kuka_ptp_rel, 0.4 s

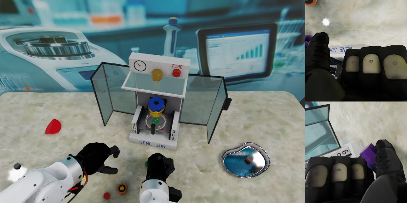R joints -71 -71 13 -93 -130 28 69, 399 -68 40, 41 -45 -79, -91 -11 -40, 23, tips -34 -108 211, -35 -154 209, -15 -109 143, -2 -110 132, 8 -111 124. L joints 101 -46 -66 -109 51 1 -14, 393 123 73, 4 -61 -79, 100 7 0, 38, tips -31 104 211, -32 162 210, -10 112 139, 3 112 130, 13 114 120. Camera 74 -14 715, 70 0 -72, -1 -100 0

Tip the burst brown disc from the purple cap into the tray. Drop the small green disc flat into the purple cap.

R: PTP_REL {A1 1.23, A2 -7.32, A3 -1.80, A4 7.44, A5 -7.96, A6 -12.69, A7 8.18}
R: GRIP(6.9)
L: GRIP(37.1)
